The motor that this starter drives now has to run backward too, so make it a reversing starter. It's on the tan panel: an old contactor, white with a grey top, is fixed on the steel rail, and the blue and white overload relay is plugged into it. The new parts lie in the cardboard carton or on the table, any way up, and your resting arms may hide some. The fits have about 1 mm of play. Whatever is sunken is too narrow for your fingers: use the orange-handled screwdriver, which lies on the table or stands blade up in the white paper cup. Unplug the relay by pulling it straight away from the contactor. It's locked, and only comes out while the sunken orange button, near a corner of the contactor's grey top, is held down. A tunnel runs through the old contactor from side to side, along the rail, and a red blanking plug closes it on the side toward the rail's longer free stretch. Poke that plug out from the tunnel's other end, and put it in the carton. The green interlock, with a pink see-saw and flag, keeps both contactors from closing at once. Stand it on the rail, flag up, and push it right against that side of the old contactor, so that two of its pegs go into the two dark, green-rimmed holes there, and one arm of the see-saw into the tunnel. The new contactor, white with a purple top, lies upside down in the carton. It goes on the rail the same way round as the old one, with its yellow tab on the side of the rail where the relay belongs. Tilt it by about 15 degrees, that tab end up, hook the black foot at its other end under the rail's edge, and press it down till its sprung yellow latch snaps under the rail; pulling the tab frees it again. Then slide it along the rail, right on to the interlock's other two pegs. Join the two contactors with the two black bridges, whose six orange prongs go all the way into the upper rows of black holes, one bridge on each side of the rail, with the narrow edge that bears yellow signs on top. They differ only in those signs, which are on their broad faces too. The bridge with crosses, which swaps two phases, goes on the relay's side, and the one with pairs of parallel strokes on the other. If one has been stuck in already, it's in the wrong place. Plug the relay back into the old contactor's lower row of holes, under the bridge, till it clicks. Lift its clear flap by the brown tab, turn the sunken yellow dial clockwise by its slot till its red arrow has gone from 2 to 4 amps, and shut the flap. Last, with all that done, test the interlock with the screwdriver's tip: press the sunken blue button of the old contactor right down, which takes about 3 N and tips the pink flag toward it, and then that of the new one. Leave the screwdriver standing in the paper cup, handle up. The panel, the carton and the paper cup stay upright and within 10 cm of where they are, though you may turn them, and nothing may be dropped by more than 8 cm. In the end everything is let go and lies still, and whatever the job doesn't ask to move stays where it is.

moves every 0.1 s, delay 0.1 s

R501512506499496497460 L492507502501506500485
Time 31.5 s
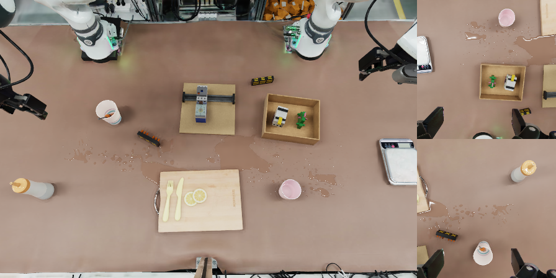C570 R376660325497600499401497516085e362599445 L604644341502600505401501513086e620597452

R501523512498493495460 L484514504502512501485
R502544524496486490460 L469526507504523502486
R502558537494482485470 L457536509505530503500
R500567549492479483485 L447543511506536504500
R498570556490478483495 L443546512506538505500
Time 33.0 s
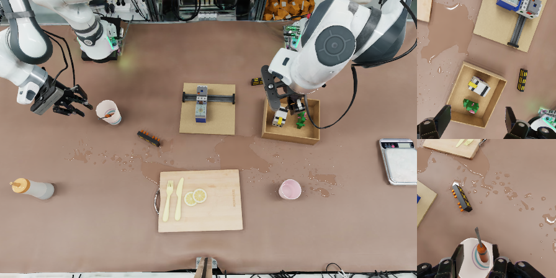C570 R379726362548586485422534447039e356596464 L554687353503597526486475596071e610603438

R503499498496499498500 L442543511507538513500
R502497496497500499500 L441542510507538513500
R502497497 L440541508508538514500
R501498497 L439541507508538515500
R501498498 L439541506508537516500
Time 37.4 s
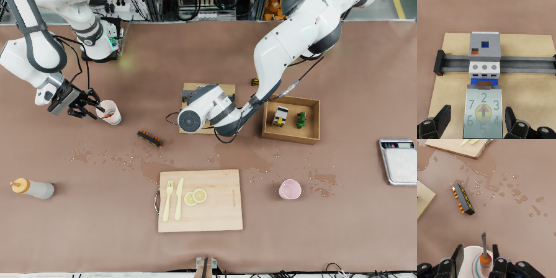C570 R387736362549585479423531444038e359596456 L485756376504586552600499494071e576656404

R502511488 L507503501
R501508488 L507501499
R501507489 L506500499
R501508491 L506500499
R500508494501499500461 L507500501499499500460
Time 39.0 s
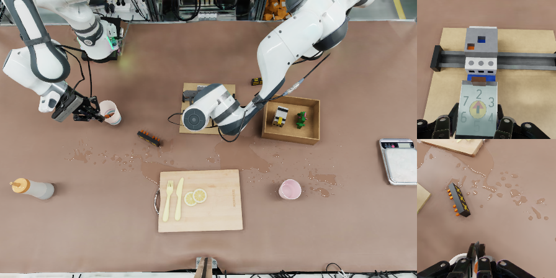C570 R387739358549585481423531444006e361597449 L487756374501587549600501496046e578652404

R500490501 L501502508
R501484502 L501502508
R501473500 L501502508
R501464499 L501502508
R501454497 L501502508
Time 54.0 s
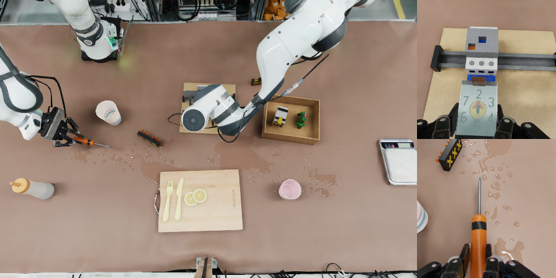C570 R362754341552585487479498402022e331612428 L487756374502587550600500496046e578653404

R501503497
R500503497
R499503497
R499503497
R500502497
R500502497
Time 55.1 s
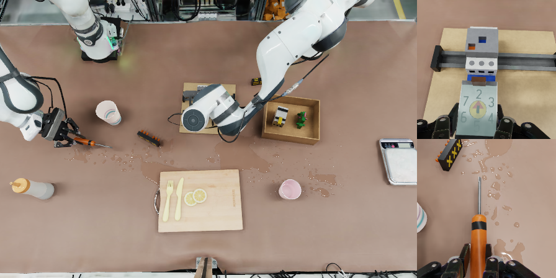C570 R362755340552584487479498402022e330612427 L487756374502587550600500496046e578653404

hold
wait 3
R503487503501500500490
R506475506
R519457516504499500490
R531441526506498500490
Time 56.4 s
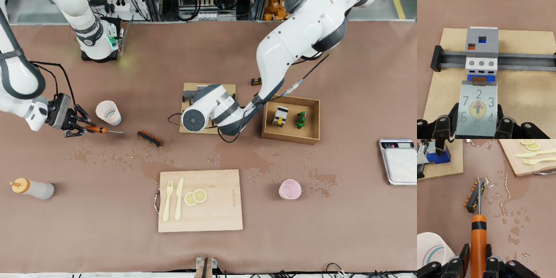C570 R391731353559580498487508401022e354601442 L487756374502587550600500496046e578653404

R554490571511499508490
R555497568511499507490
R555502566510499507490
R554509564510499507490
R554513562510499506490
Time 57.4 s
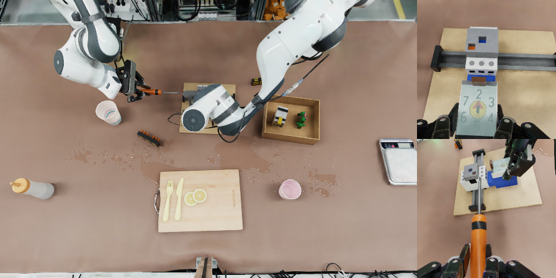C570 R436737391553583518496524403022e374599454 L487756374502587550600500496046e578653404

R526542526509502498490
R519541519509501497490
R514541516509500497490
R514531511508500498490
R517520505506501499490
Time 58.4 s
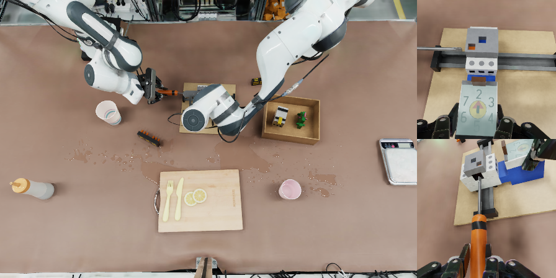C570 R448753398557578525496533406022e360608424 L487756374502587550600500496046e578653404

R496501501500499503490
R496501501
R497500501
R497500501
R497500501
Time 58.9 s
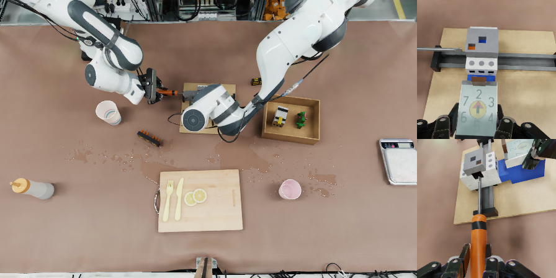C570 R448753398555579526496533406022e360608424 L487756374502587550600500496046e578653404

R497500501
R497500501
R497500501
R497500501
R497500501
R497500501
R497500501
R498500500
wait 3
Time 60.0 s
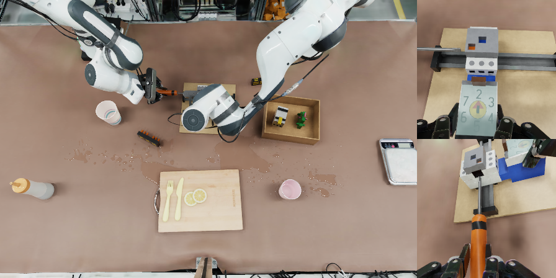C570 R447754398554580525496532405022e360608424 L487756374502587550600500496046e578653404

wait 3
R503501503500501499490
R506502505
R510503506500502498490
R515502507500503498490
R522502505500503497490
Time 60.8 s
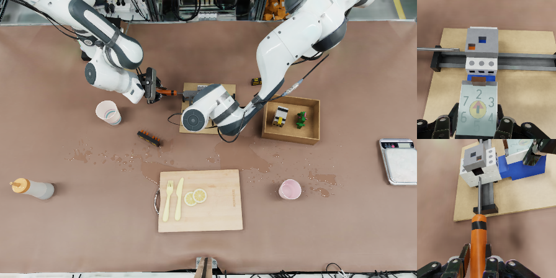C570 R447754399553581524496531405022e361608425 L487756374502587550600500496046e578653404

R527501504501503497490
R528501503502503496490
R528501501502503496490
R527501499502503495490
R526501497503503495490
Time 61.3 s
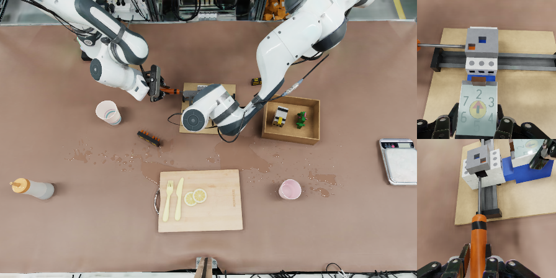C570 R451754401552582523496529405022e363608424 L487756374502587550600500496046e578653404

R525501497503503495490
R525502496503503495490
R524502496503503495490
R524503496503503496490
R521503496503503496490
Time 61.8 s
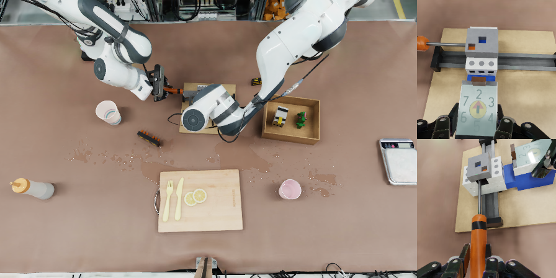C570 R454753401553582523496530405022e364608423 L487756374502587550600500496046e578653404

R518504496503503496490
R517503497503502496490
R516503497502502496490
R516503497502502495490
R516503497502502495490
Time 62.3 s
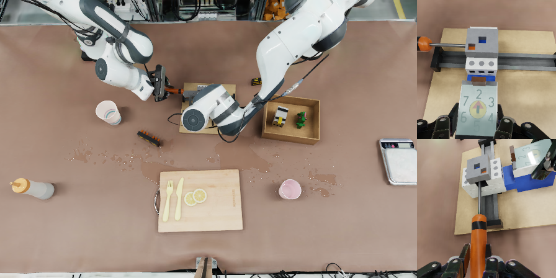C570 R455754400553582523495530405022e364609422 L487756374502587550600500496046e578653404

R516503498503502495490
R513503500503502496490
R508503502502501497490
R503503503
R500501503
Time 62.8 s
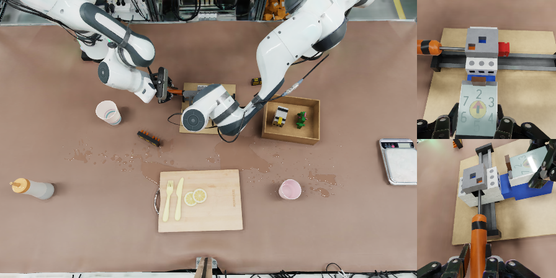C570 R459755399557579524494532406022e363612418 L487756374502587550600500496046e578653404

R498500502
R497498501
R497498501
R497498501
R497498501
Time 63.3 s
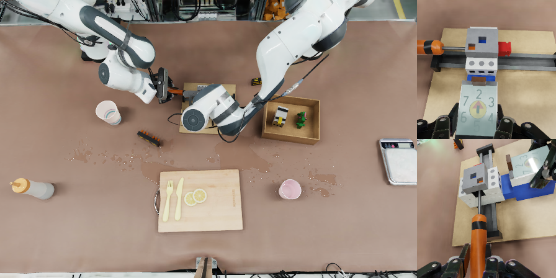C570 R459755400557579524495533406022e363613417 L487756374502587550600500496046e578653404

R497498501
R497498501
R497498501
R497498501
R485498502
R474499503
R461498505
R453498506
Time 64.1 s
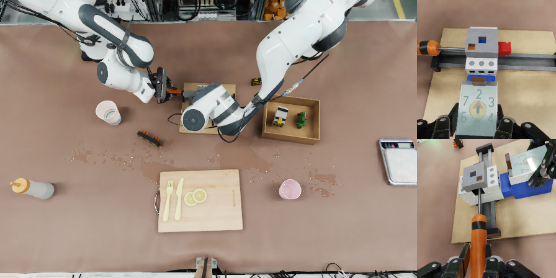C570 R454754400557579523495531405022e361610421 L487756374502587550600500496046e578653404

R458489509
R467480513
R479475515
R484475515
R486481512499499504490
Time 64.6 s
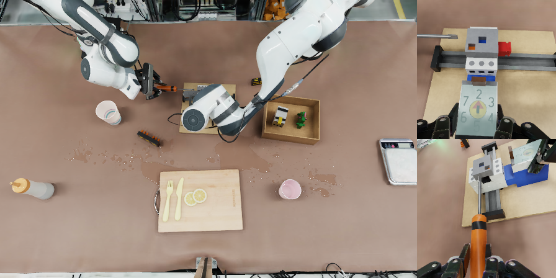C570 R447747404559577524495533406022e362603434 L487756374502587550600500496046e578653404

R486487509499499504490
R487493504499499504490
R488497500498499504490
R490499497498499504490
R493498497498499503490e530501531
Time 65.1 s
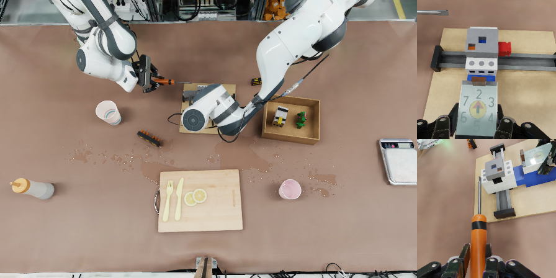C570 R444744406557578524495533406022e373599451 L487756374502587550600500496046e578653404

R496497497
R499497498
R500496497
R501496497
R501496497
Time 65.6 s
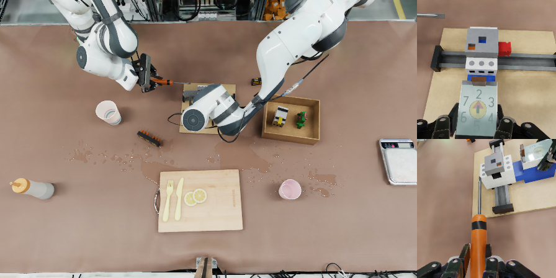C570 R443744406555580523495531405022e379599458 L487756374502587550600500496046e578653404

R501497497
R502497498
R502498499
R503498500
R502498499
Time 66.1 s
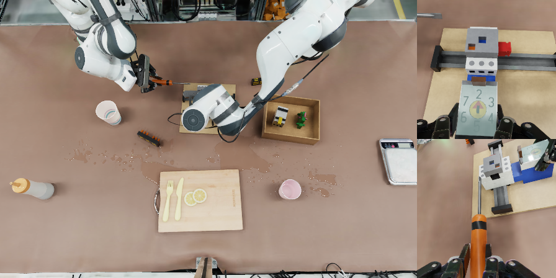C570 R443744406556580524494532405022e379599458 L487756374502587550600500496046e578653404

R502498499
R501499499
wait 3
R500500501e498500497
R501500503500498500490e497500498
R503499506500495501490e497500498
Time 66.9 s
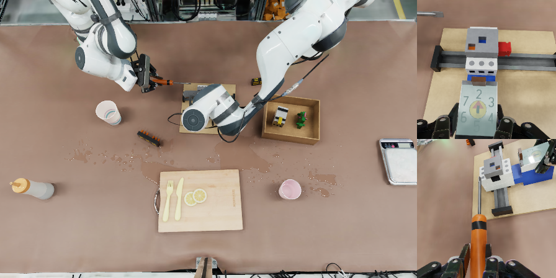C570 R443743405556579523495532405022e379599458 L487756374502587550600500496046e578653404

R504498511501492502490e497499498
R506497515501489503490e496499499
R508496518501487504490e495499499
R509495521501485505490e495499499
R509495524501483506490e494499499
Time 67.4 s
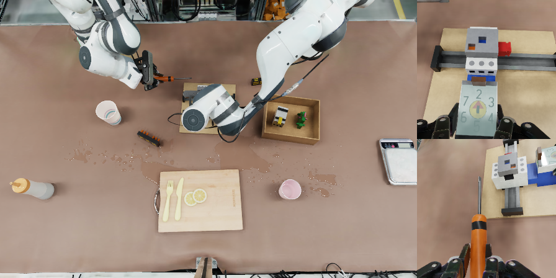C570 R445742411548582532510530405022e379598460 L487756374502587550600500496046e578653404

R509495526501481508490e494499498
R507495527500479509490e493499496
R505495527500478510490e493499495
R504495526499477510490e492499493
R502496524498476511490e492499491
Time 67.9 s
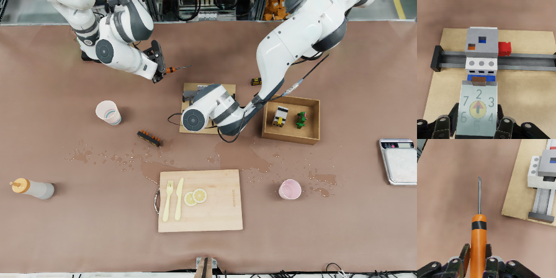C570 R445740420525588540535530411022e378598462 L487756374502587550600500496046e578653404

R500496521496475512490e492499489
R499497518495475513490e493499487
R498497514493474513490e495500486
R498498510492474514490e497500486
R498498504490474514490e498501485
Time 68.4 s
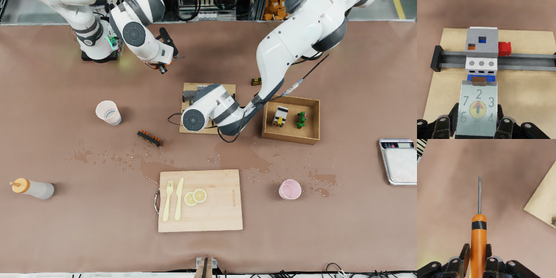C570 R443738425497594533557529423022e377598463 L487756374502587550600500496046e578653404

R499497498487475514490e500501485
R502495492485475513490e501501485
R506494488484476513490e503502485
R510493484482476512490e505502485
R515492480481476511490e508503485
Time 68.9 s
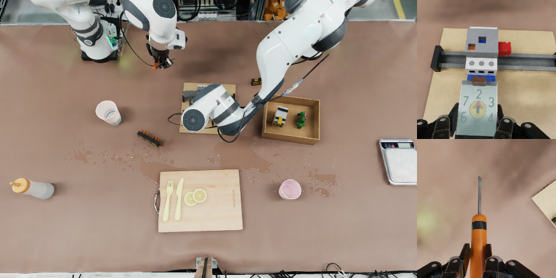C570 R442733419470596501578524442022e376598463 L487756374502587550600500496046e578653404

R519490477480477509490e509503485
R525487476479478508490e510503486
R531485477478479506490e511504487
R537482479478479504490e512504489
R542481482478480502490e512504491
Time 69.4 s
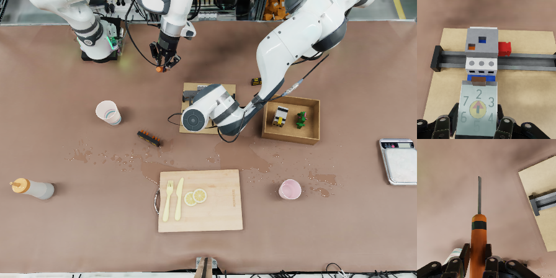C570 R449724407467586461590517460022e378598462 L487756374502587550600500496046e578653404

R544480483478480501490e513504492
R546479485479481500490e514504493
R547480489480482499490e515504494
R547481492482484498490e516504496
R546482496483485498490e516505497
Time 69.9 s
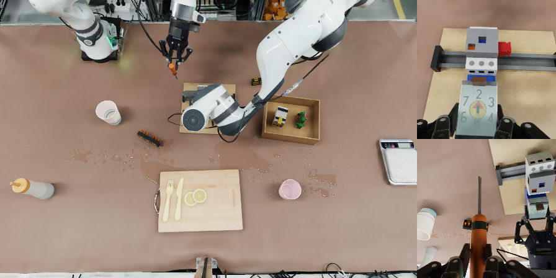C570 R465711400481570431598506479022e379598463 L487756374502587550600500496046e578653404

R544484498484486498490e516505497
R541487500486487498490e517505498
R537492502488489498490e516505498
R532496503491491498490e516505498
R527501503493493498490e515504498
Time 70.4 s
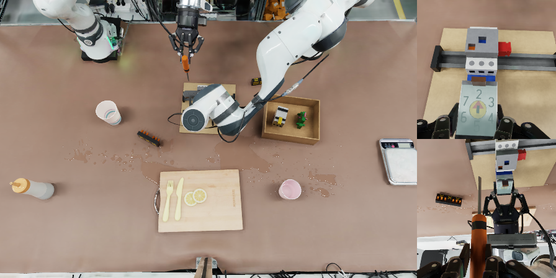C570 R476701399493558419600500492022e380599463 L487756374502587550600500496046e578653404

R520506503496494499490e514504498
R514510503498496500490e513504498
R510513503
R509514503
R509514503
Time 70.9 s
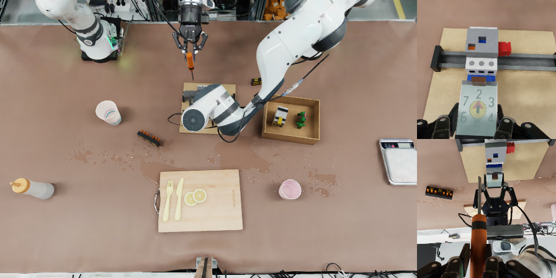C570 R479699399497555416600499495022e382599463 L487756374502587550600500496046e578653404

R509514504
R508514503
R507511503
R505507501
R503502500
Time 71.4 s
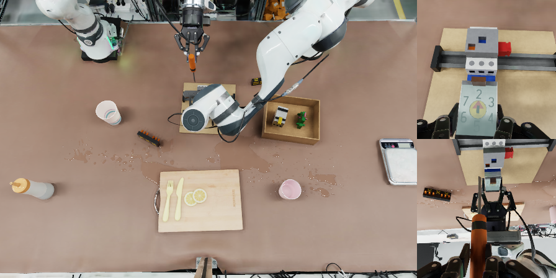C570 R481703400497555416600500497022e384600463 L487756374502587550600500496046e578653404

R501498500
R499497500
R498497500
R497498500
R497498500
R497498500
R497498500
R497498500
R497498500
R500505493
R502513486
R504520482
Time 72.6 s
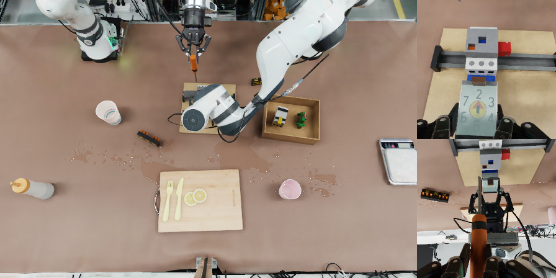C570 R482703398498555416600499497022e386600462 L487756374502587550600500496046e578653404

R505527480
R505531486
R505532492
R505525497
R506517499
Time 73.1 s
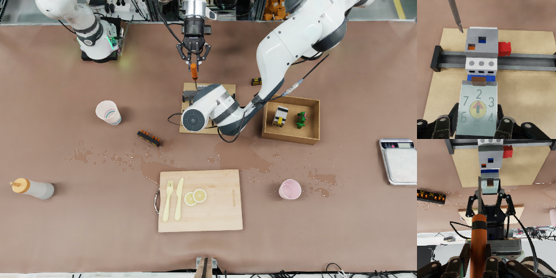C570 R482710394498555417600500497022e388601460 L487756374502587550600500496046e578653404

R506510499
R506507498
R507506498
R507506498
R506506499
R505506499
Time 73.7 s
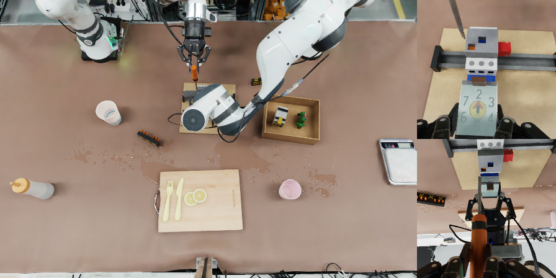C570 R483712394498555417600499497022e390602460 L487756374502587550600500496046e578653404

R503505499
R502502499
hold
R499497500
R498497500
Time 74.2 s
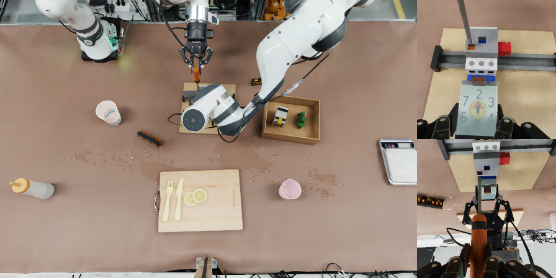C570 R484713394498555417600499497022e392603459 L487756374502587550600500496046e578653404

R497497501
R497498501
R497498501
R497498501
R497498501
R498498501
R498498501
R498501500
R499503500
R499505500501500501490
R500507501
R500507501
R500507501
R500507501
R500507501
R500507501
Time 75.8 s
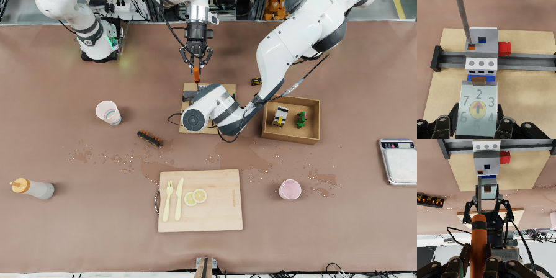C570 R484713394497555416600500497022e392603459 L487756374502587550600500496046e578653404

R500506501
R501504501
R501502500
hold
hold
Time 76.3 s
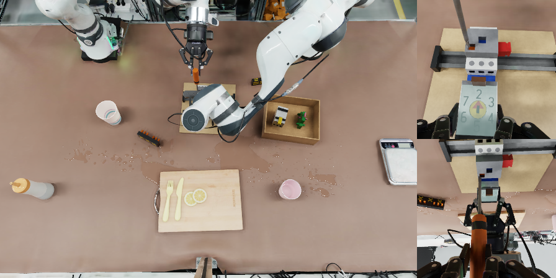C570 R484715394497555417600501497022e393604459 L487756374502587550600500496046e578653404

hold
hold
hold
hold
hold
hold
R502499500
R502500500
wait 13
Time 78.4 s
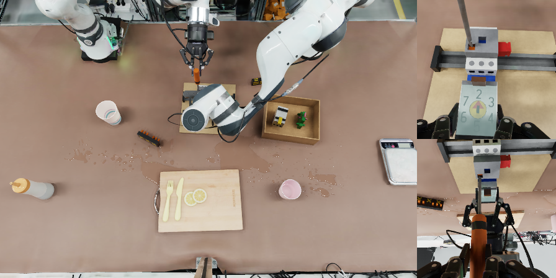C570 R484715394497556417600501497022e394604458 L487756374502587550600500496046e578653404

R500500501
R500502501
R500503501
R500504501
R500505501
R500505501
R501506501
R501507500
R501508500
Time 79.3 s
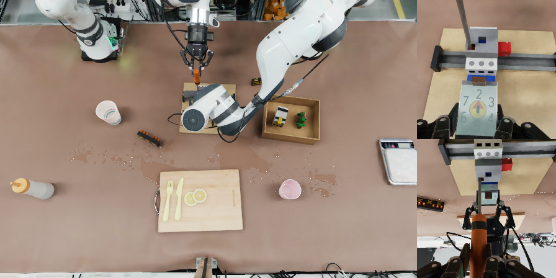C570 R484717394497556417600502497022e394604458 L487756374502587550600500496046e578653404

R501508500
R501507500
R501506500
R501506500
R500505500
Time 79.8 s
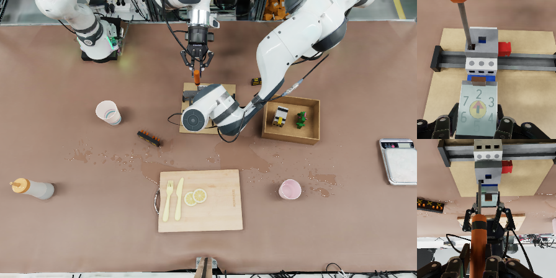C570 R484718394496556417600502497022e395605458 L487756374502587550600500496046e578653404

R501504500
R501504500
R500504500
R500504500
R499504500
